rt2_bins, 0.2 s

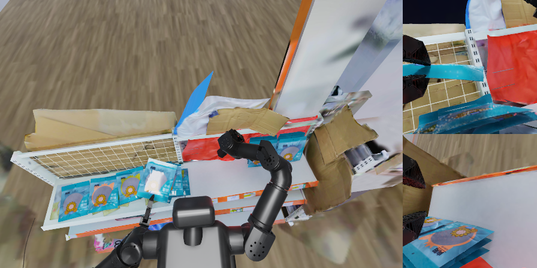R 472 -366 249, -10 -65 -76, 97 12 -23, 36. L 298 251 142, 94 -27 20, 26 20 -94, 11. Camera -111 -39 1375, 56 -1 -83, -5 -100 -2

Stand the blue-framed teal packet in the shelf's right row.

0 116 165 135 162 138 125 157 126 108 132 155 111 103 255
